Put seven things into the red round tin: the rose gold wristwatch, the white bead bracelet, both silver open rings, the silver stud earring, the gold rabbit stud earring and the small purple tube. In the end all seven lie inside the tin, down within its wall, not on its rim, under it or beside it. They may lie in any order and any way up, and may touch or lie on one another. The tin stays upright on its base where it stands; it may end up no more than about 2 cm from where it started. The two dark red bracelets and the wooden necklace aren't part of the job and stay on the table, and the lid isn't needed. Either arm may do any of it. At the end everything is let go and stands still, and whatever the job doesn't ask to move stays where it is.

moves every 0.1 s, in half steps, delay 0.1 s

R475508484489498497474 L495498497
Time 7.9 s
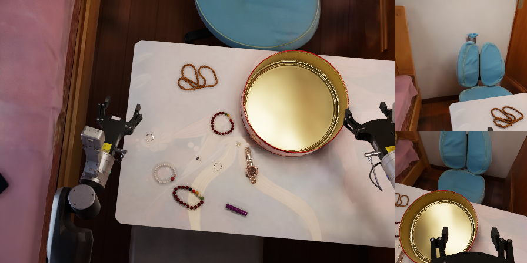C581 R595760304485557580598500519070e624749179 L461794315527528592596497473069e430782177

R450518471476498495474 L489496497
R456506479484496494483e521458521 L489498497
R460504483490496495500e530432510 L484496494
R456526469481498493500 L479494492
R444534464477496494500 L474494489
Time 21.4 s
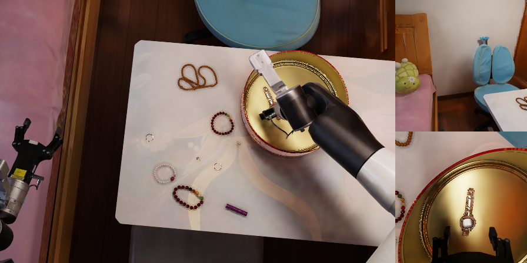C581 R557813316501597523587488548065e602716247 L417781299527528592596497473069e415768161

R447402476499486502500
R432416468499484502500
R428450461499484502500e479448506
R434474465501486502500e474454510
R439486464498486501500
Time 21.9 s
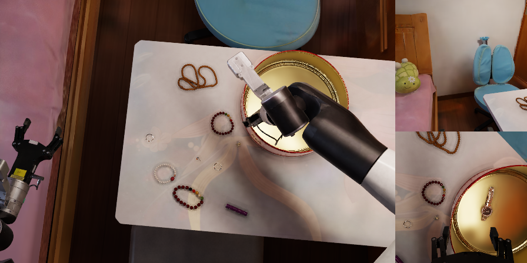C581 R542794308496598521581491558067e601705246 L417781299527528592596497473069e415768161

R460492478498492501500
R458502477500492500500
R445508468498490501500e471484515
R434512459496488501500e463482517
R460506476500492500500
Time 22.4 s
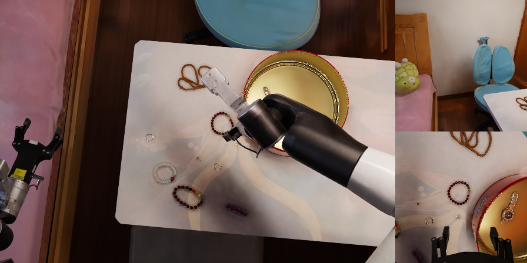C581 R529794301493598518576493564067e596701249 L417781299527528592596497473069e415768161

R460512476498492501500
R449520469499490502500
R438526460497488503500
R459518473498492501500
R459520473498494501500
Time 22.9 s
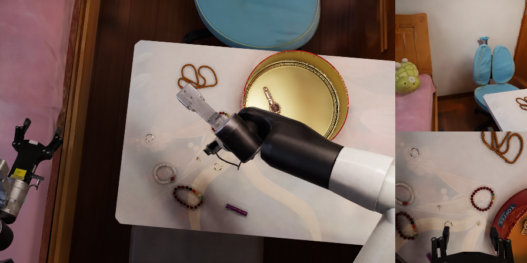C581 R518798294491598517571494570067e589701252 L417781299527528592596497473069e415768161

R449526467496492501500
R438532458496488501500
R459520474499492502500
R461524474497494503500
R449532469498492501500
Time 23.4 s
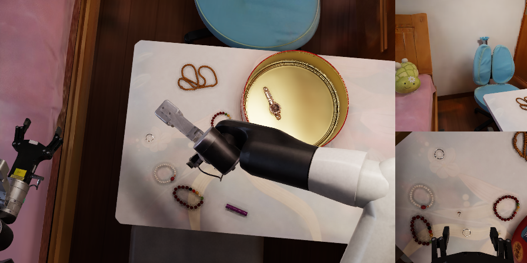C581 R507804287489598515566496575067e581704256 L417781299527528592596497473069e415768161

R441536461498490501500
R443538461497490503500
R446538464497492503500e468550511
R461528474496494501500e479546508
R466526475496494501500
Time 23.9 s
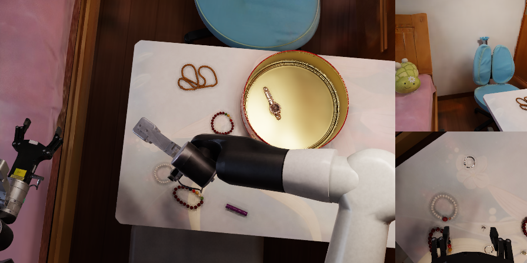C581 R494812280487598512561498579067e573711259 L417781299527528592596497473069e415768161

R467524479
R471520479498496501500
R478518483e492538500
R482518487e496542499
R480518481
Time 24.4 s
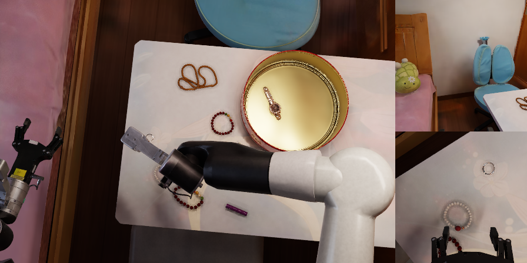C581 R488817276487598511558498581067e568718260 L417781299527528592596497473069e415768161

R486512487
R487510491
R490510493e498526499
R490510493e499532498
R488512489
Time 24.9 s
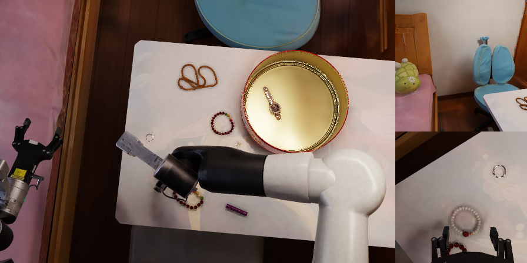C581 R485820274487598511558499581067e567724260 L417781299527528592596497473069e415768161

R491510492
R494504495
hold
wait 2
R494504502
R489506505
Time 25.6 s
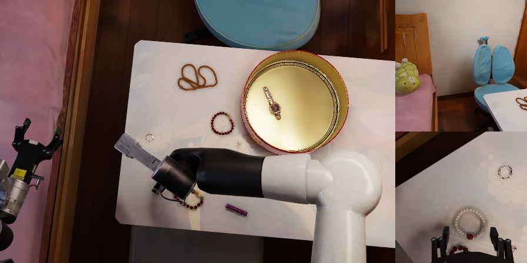C581 R484821273486599511558499581067e566727260 L417781299527528592596497473069e415768161

R488504503
R494508500499498502500
R496512499e505522496
R499512498e505524496
R499512498
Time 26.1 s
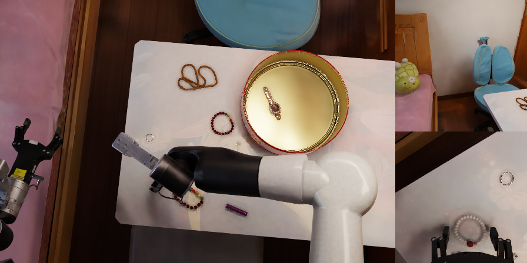C581 R482823274485598511558500582067e565729260 L417781299527528592596497473069e415768161

R502512499
R501512498
R501508498
R499504498
hold
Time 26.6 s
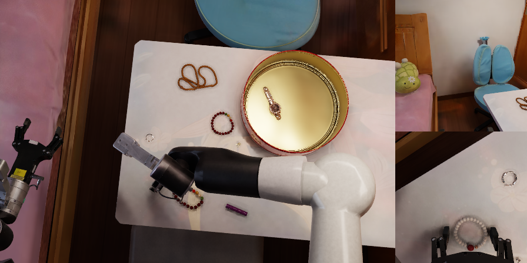C581 R482825274485598510558500582067e565731259 L417781299527528592596497473069e415768161

hold
R499500498500500500460
R499500498500500500460
R501500498498500501460
R501500498498500501460
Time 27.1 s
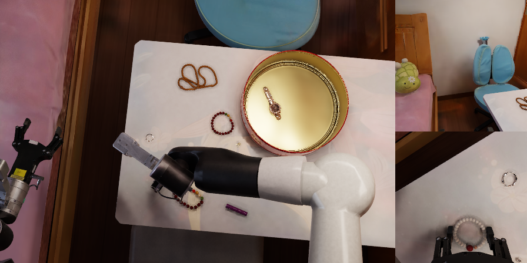C581 R482825274485598510558500582054e565731259 L417781299527528592596497473069e415768161

R501500498500500500460
R502500499499500498460
hold
hold
hold
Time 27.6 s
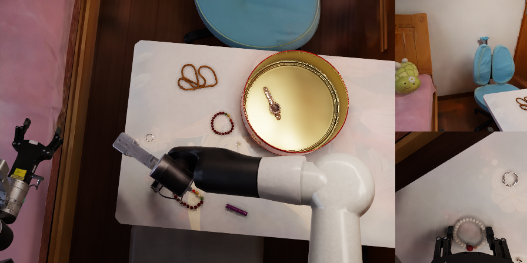C581 R482825274485598510558500581054e565731259 L417781299527528592596497473069e415768161

hold
R511470503
R523440508499498498490
R545420524501496498490
R564418533499494498490
R578426540499496498490
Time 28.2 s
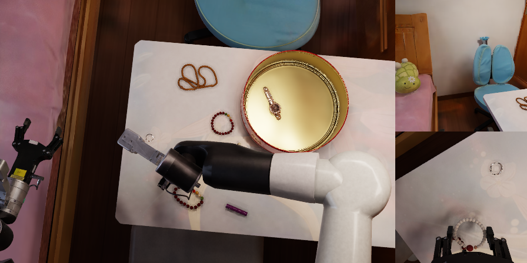C581 R489814276487599508556501583054e571724259 L417781299527528592596497473069e415768161

R587434541501496496490
R579450535499496496490e554448484
R566462533e543452483
R565468531501498496490
R541480519
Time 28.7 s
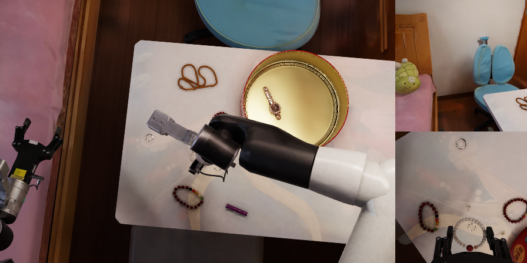C581 R509802284490599505552501585054e585712256 L417781299527528592596497473069e415768161

R539484518499498498490
R554482522e527464484
R567478530499498498490e527450480
R544482523
R544488523501500498490
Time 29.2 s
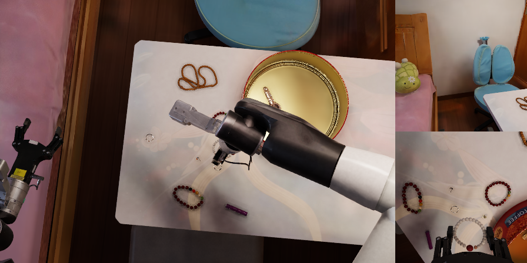C581 R521798288492600504550501587054e592705252 L417781299527528592596497473069e415768161

R557492523499496496490e516470485
R570490527e515458481
R544488523
R546494522501500496490
R557500523499496496490e499464490
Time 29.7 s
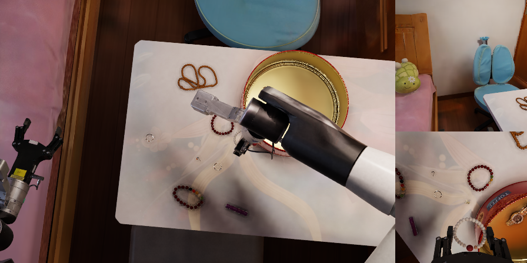C581 R534796293495600503548500588054e596699249 L417781299527528592596497473069e415768161

R569500530499496496490e500460485
R546496522
R541502519
R554512522499498498490
R568516526499498496490
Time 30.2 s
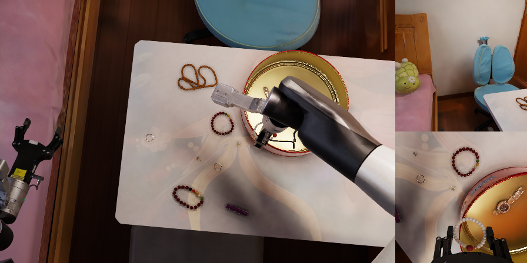C581 R547797298497600501545500589054e596694247 L417781299527528592596497473069e415768161

R540508517
R538516516499498498490
R547530519
R556536519497498497490e517536501
R550546515e521550502
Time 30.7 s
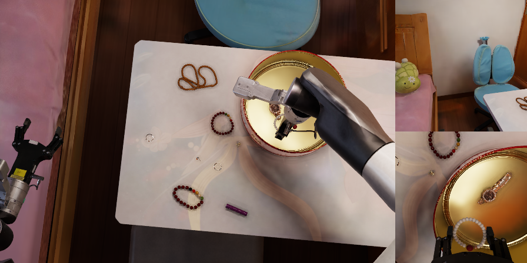C581 R560802304500600501543499590054e597696246 L417781299527528592596497473069e415768161

R537554512
R524540503
R518534503
R516536504e513540500
R513534500e514540498
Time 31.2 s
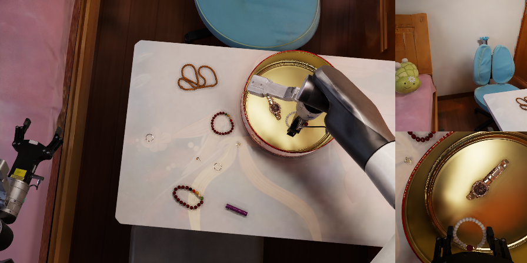C581 R569812307501600500543500590054e599704247 L417781299527528592596497473069e415768161

R503530497
R504526499
R502522501
R501518502
R501514502
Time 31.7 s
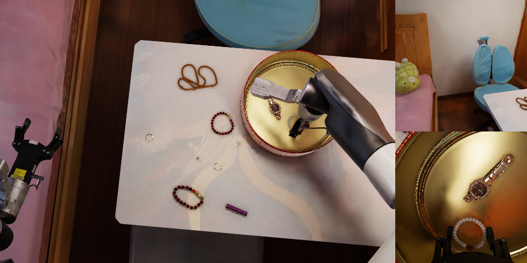C581 R571818307500600499543500590054e601710248 L417781299527528592596497473069e415768161

R501514502e506520498
R500514500e506522498
R499516496
R500512500
R501506502
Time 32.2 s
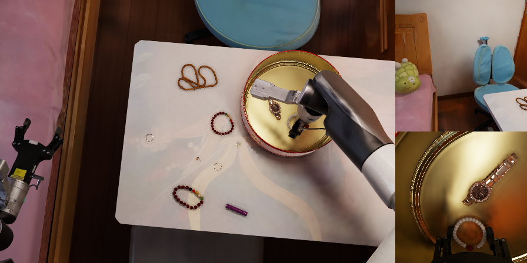C581 R571822307500600499543501590054e601714248 L417781299527528592596497473069e415768161

hold
hold
hold
R498498501500498500515
R498496501500500500515
R498496499500500500513
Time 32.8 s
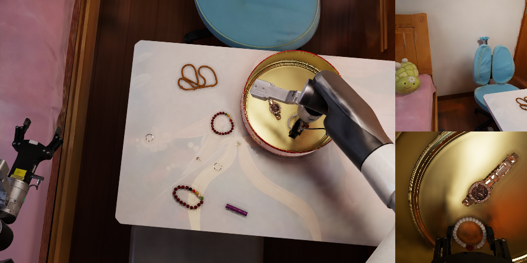C581 R571822307501600499543500590060e601714248 L417781299527528592596497473069e415768161

hold
hold
hold
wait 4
R498468499500500500460
R497438497500500500460
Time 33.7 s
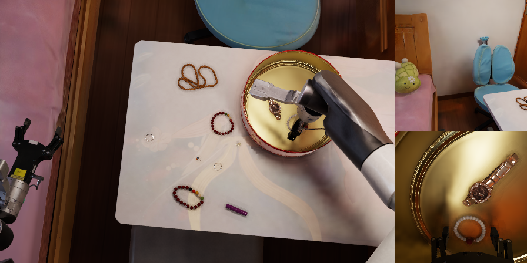C581 R571821307501600499543501590062e601713247 L417781299527528592596497473069e415768161

R490412486502500501469
R482402474502500499487
R464410454
R451424439
R452456435
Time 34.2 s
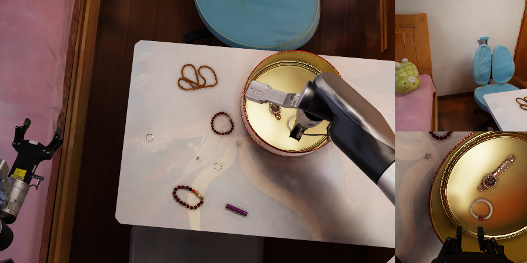C581 R565800299501600499544500590025e606702242 L417781299527528592596497473069e415768161

R456480442
R458492441
R475498464
R474506462e501490496
R465512450e498488499
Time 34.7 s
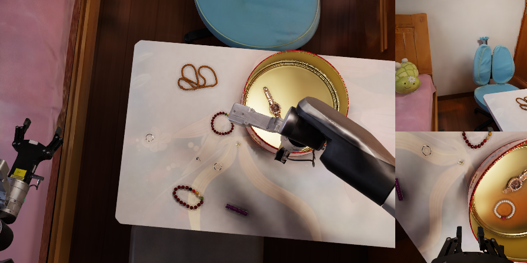C581 R555796286500600500543500590025e610702238 L417781299527528592596497473069e415768161

R460512441
R477508463
R479512464
R470522455e493500506
R460528441500498500500
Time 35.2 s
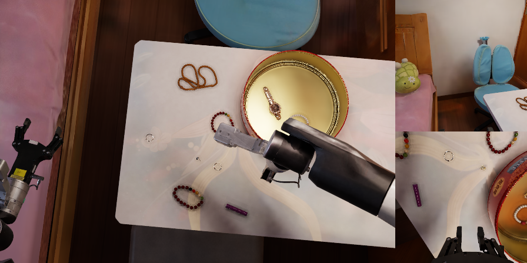C581 R547798275500600501544499590025e609701239 L417781299527528592596497473069e415768161

R476518461
R475522464
R467532458e469480522
R466538447e458472527
R474536455
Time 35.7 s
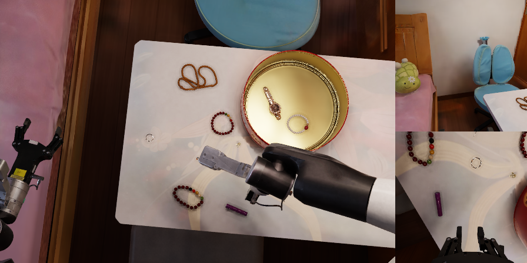C581 R539805264499600500544500590025e605701242 L417781299527528592596497473069e415768161

R473540456
R479530464
R485528469
R484532475
R486528475
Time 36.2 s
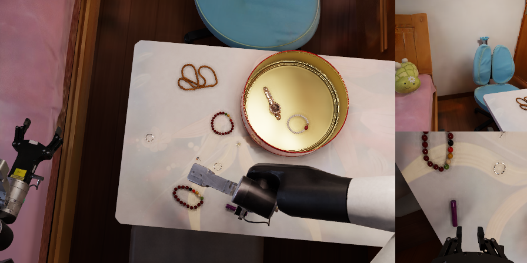C581 R533812256500600501543499590025e598701248 L417781299527528592596497473069e415768161

R490524480
R491522484
R493520483
R494516487
R495516491
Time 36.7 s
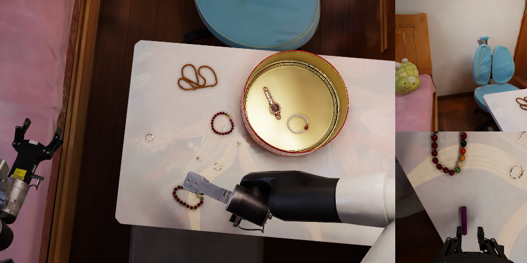C581 R531817252500600501543499590025e595705250 L417781299527528592596497473069e415768161

R496516493
R498516492
R498516492e504522501
R498512494e506520500
R497506497
